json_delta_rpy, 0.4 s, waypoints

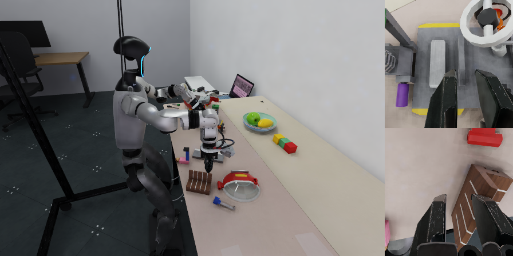R 254 -326 66, -2 -8 -100, -19 -98 8, 22. L 378 87 56, 63 -32 -71, -49 -87 -3, 18. Camera 69 -845 587, 20 83 -53, 97 -23 0

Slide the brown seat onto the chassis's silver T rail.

{"right": {"position": {"x": 81.8, "y": 72.9, "z": 26.4}, "rotation": {"roll": 11.7, "pitch": -23.2, "yaw": 7.7}}, "left": {"grip": 0.23}}
